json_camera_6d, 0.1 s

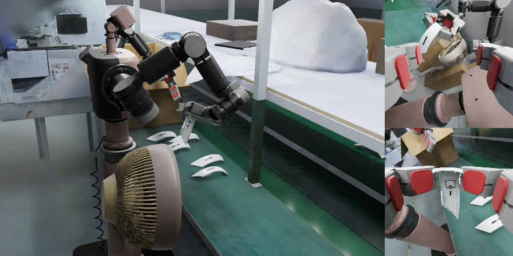R 2 -59 1777, -21 -2 98, 89 40 20, 8. L -104 -188 1917, 18 50 -84, -52 -68 -52, 106. Camera 867, 0 -94 -34
{"right": {"position": [0.002, -0.059, 1.777], "rotation": [0.395, -0.916, 0.067, 0.895, 0.400, 0.198], "gripper": 0.008}, "left": {"position": [-0.104, -0.188, 1.917], "rotation": [0.837, -0.529, -0.138, -0.517, -0.683, -0.517], "gripper": 0.106}}

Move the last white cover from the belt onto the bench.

{"right": {"position": [-0.028, -0.104, 1.805], "rotation": [0.635, -0.772, -0.006, 0.723, 0.592, 0.357], "gripper": 0.000}, "left": {"position": [-0.104, -0.188, 1.917], "rotation": [0.837, -0.530, -0.137, -0.517, -0.681, -0.519], "gripper": 0.106}}
